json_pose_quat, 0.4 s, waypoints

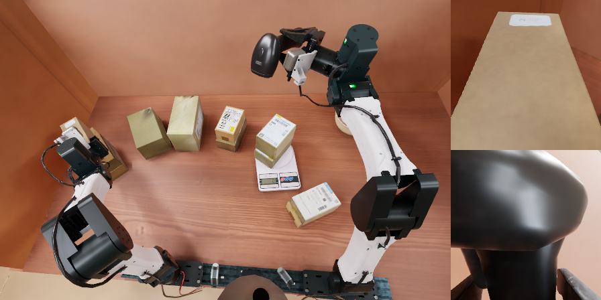R 533 -65 437, 53 84 7, 20 -21 96, 55. L 360 574 199, 68 64 -35, 69 -73 0, 59. Camera -3 3 822, 49 12 -86, 7 -99 -9
{"right": {"position": [0.533, -0.065, 0.437], "rotation": [0.101, 0.282, 0.621, 0.724], "gripper": 0.055}, "left": {"position": [0.360, 0.574, 0.199], "rotation": [0.210, -0.765, -0.303, -0.528], "gripper": 0.059}}

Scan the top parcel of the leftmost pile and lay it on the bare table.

{"right": {"gripper": 0.015}, "left": {"position": [0.359, 0.567, 0.251], "rotation": [0.210, -0.785, -0.276, -0.514], "gripper": 0.042}}
